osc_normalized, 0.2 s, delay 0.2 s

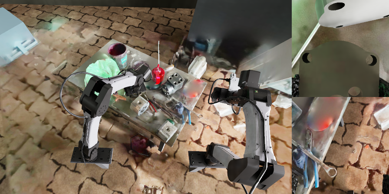R 249 -338 217, 52 3 -86, -14 -98 -12, 93. L 392 114 41, 34 16 -93, 39 -92 -2, 79. Camera -172 25 876, 53 1 -85, 3 -100 1

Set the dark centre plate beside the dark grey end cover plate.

[0.000, 0.000, 0.000, 0.000, 0.000, 0.000, -1.00, 0.007, -0.002, -0.028, 0.000, 0.000, 0.000, 0.22]
